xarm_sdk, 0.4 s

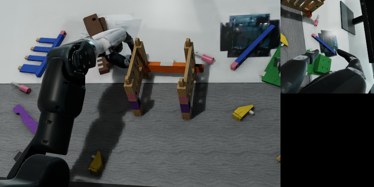R 484 -252 183, 69 47 -55, 68 -14 72, 35, tips 2 86 173, 5 143 186, -7 91 119, -28 92 121, -46 95 119. L 575 63 60, 5 -48 -87, 100 -4 8, 11, tips 14 109 162, 16 146 169, 22 103 108, 41 105 108, 58 110 105. Camera -27 -184 720, 58 25 -77, 16 -97 -19
right.set_servo_cartesian([483.8, -252.1, 183.1, 127.3, -24.4, 106.8])
right.set_gripper_position(309)
right.move_thumb(2.5, 86.1, 173.5)
right.move_index(4.7, 143.4, 185.7)
right.move_middle(-7.4, 90.6, 119.1)
right.move_ring(-27.5, 92.3, 121.5)
right.move_little(-45.9, 95.0, 119.3)
left.set_servo_cartesian([574.6, 63.2, 59.5, 174.7, 28.7, 85.2])
left.set_gripper_position(101)
left.move_thumb(13.8, 108.6, 162.4)
left.move_index(16.0, 146.2, 168.6)
left.move_middle(21.7, 102.8, 107.9)
left.move_ring(41.3, 105.4, 108.4)
left.move_little(57.9, 109.9, 104.6)

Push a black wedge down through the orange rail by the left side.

right.set_servo_cartesian([483.8, -252.0, 183.1, 127.3, -24.4, 106.9])
right.set_gripper_position(358)
right.move_thumb(2.5, 86.3, 173.4)
right.move_index(4.7, 142.9, 185.6)
left.set_servo_cartesian([573.9, 62.7, 53.5, 175.0, 29.0, 85.1])
left.set_gripper_position(0)
left.move_thumb(13.8, 108.5, 162.4)
left.move_index(16.0, 145.9, 168.5)
